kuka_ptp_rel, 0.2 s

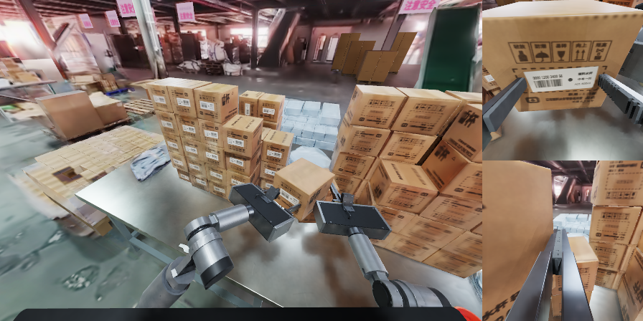R joints 86 -102 -88 -127 -9 35 -4, 544 -312 353, 99 -14 -6, -14 -99 0, 0. L joints -99 -119 159 -109 19 73 -12, 491 -146 355, 57 -73 -37, -79 -61 0, 77. Torso joints 651. Base. Head 0 36. Camera 141 -1 754, 81 0 -58, 0 -100 0

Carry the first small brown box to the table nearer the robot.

R: PTP_REL {A1 -2.31, A2 0.95, A3 0.16, A4 0.66, A5 0.02, A6 -2.90, A7 1.19}
L: PTP_REL {A1 0.95, A2 0.32, A3 0.27, A4 0.60, A5 -0.09, A6 -0.73, A7 0.20}
L: GRIP(76.0)
